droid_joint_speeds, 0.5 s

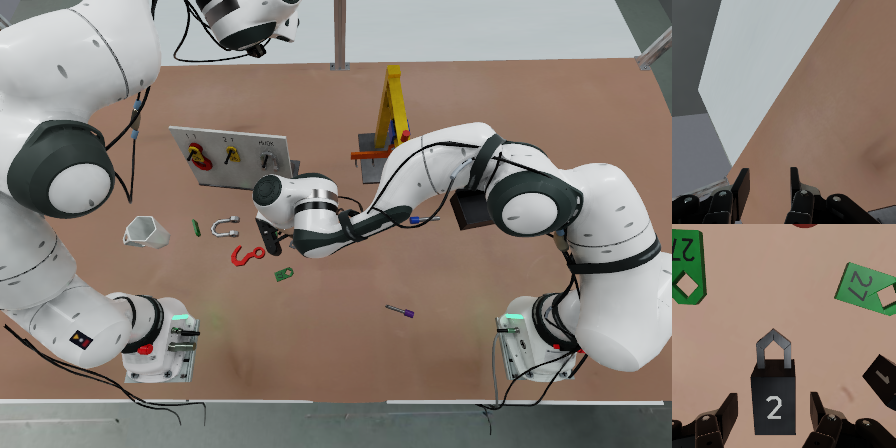R joints 41 57 40 -80 -43 114 -23, 248 115 28, 5 -14 -99, 91 42 -2, 65. L joints -32 25 -2 -85 50 112 -6, 704 284 347, 51 50 -70, -51 -49 -71, 38. Camera -53 19 935, 36 1 -93, -1 -100 -1

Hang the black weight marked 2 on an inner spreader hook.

[0.01, 0.02, -0.01, 0.00, -0.01, 0.02, 0.00, 0.27, 0.00, 0.00, 0.00, 0.00, 0.00, 0.00, 0.00, 0.58]
